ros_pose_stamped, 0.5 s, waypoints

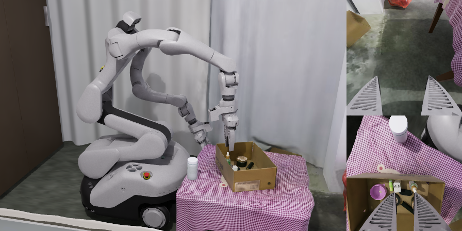R 579 -253 146, 8 2 -100, -42 91 -2, 45. L 433 230 -143, 50 1 -86, -2 -100 -2, 119. Base. Camera 681 -1846 878, -22 91 -34, 97 23 0
right_pose: {position: {x: 0.5787, y: -0.2527, z: 0.1463}, orientation: {x: -0.214, y: 0.976, z: -0.001, w: 0.038}}
right_gripper: {position: 0.0446}
left_pose: {position: {x: 0.4333, y: 0.2298, z: -0.1431}, orientation: {x: -0.965, y: 0.011, z: -0.261, w: 0.007}}
left_gripper: {position: 0.1187}
base: {forward: 0.0000, left: 0.0000, turn_left: 0.000}

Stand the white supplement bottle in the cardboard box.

right_pose: {position: {x: 0.5671, y: -0.3193, z: 0.1555}, orientation: {x: -0.027, y: 0.995, z: -0.004, w: 0.097}}
right_gripper: {position: 0.0461}
left_pose: {position: {x: 0.4334, y: 0.2298, z: -0.1429}, orientation: {x: -0.965, y: 0.011, z: -0.261, w: 0.007}}
